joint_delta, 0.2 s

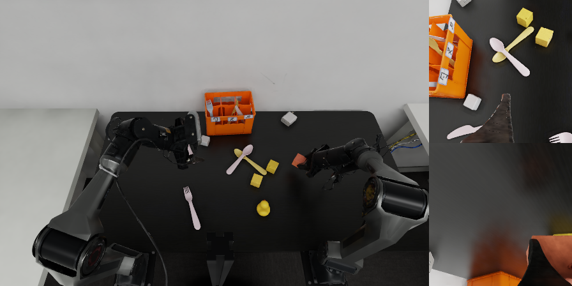R joints -16 96 -51 41 48 82, 329 -285 66, 29 42 -86, -81 59 1, 30. L joints -17 77 -72 -35 63 78, 284 93 258, 25 -60 -76, -97 -10 -24, 69. Camera -97 46 880, 54 0 -84, -1 -100 0

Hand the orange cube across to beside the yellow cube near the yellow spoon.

R488518504512494472470 L500500500500500500501
